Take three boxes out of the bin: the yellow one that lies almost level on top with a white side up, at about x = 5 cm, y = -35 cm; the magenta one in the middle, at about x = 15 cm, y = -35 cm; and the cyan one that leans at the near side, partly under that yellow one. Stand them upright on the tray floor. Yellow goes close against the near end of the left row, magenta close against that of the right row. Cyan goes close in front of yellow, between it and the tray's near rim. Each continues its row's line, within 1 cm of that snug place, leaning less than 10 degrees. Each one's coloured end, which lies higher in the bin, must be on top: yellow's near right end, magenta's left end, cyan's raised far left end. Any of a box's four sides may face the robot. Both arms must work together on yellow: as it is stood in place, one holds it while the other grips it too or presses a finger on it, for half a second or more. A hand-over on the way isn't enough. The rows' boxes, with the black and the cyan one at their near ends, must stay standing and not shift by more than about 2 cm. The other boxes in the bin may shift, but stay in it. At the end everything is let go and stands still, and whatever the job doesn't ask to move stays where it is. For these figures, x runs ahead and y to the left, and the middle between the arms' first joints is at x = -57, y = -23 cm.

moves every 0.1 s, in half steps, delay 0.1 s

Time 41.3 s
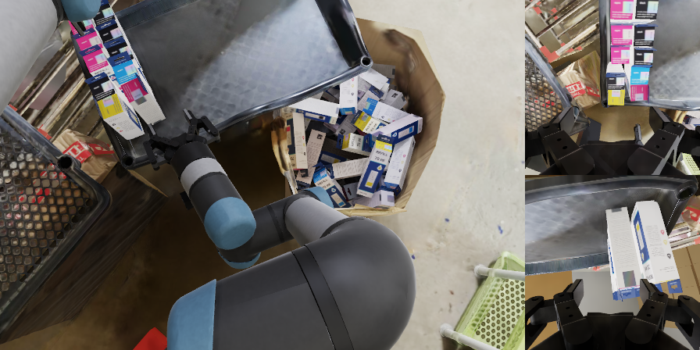C579 R457703318453549573412483455065 L417662338505599489590500543085

R579434475460506510500
R580432476461508514500
R583432474463510515500
R585432472465514519500
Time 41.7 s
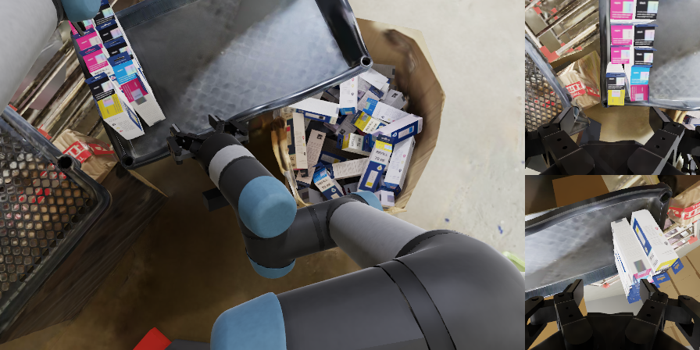C579 R471692313452563560413467464065 L417662338505599489590500543085

R585432472466514521500
R585432472466516523500
R583434474468514522500
R577438475471514520500
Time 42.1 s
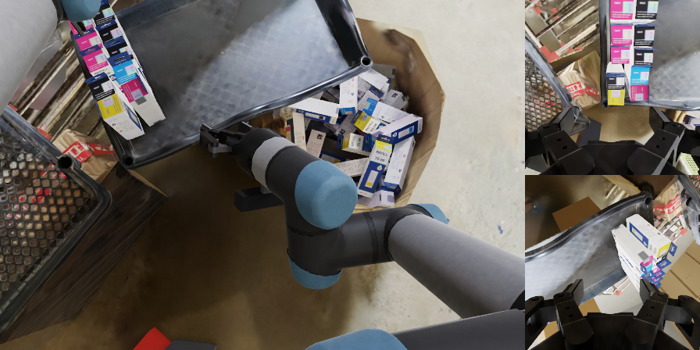C579 R486681307448569550416449481065 L417662338505599489590500543085

R570444478475512519500
R558452480480510515500
R551458483482510513500
R538468488486508510500
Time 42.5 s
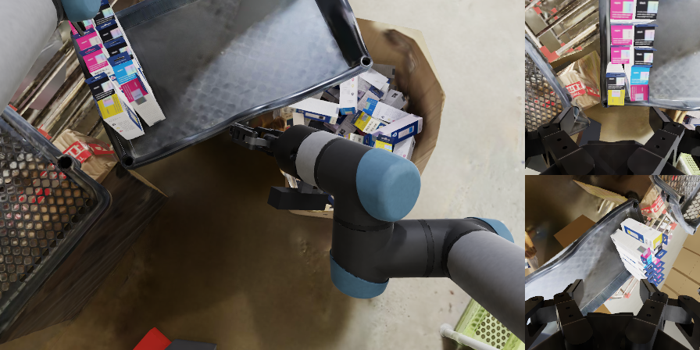C579 R498673303443570542421439496065 L417662338505599489590500543085

R532472489489506508500
R517482494495502505500
R509488497
R502496500
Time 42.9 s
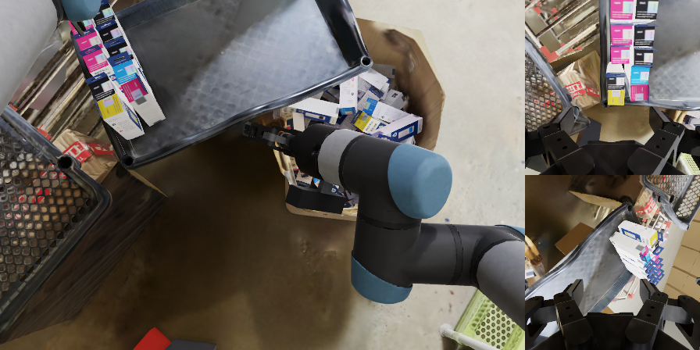C579 R502669301441570539424435503065 L417662338505599489590500543085

R502496500
R502496500
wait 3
R503506505496502499500
R511530520488510498500
R522564542474518498500
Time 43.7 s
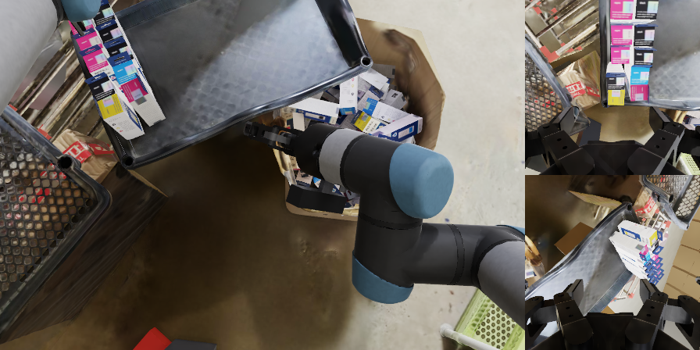C579 R503669302441571539424435504065 L417662338505599489590500543085

R533602562462528498500
R544632573450536497500
R553662577442544495500
R562684572434550492500
